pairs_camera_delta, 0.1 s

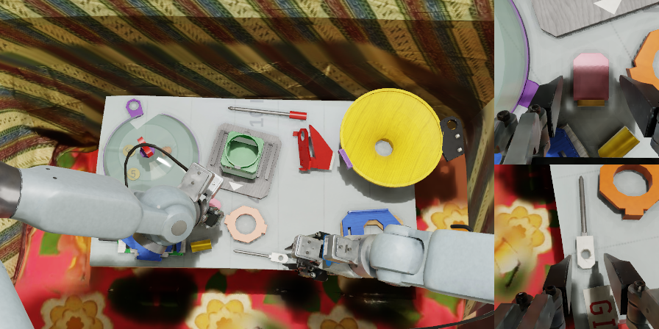R 83 189 1278, -57 13 81, 16 -95 26, 30. L -82 86 1300, 17 1 99, 84 52 -15, 50. Camera 1316, 0 -27 -96

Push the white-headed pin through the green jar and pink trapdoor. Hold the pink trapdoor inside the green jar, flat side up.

R: position x=-4 y=+2 z=+5 rotation rx=-0.1 ry=-0.1 rz=+0.1 grip=-1 | L: position x=+2 y=+2 z=+7 rotation rx=-0.1 ry=+0.0 rz=+0.2 grip=-1
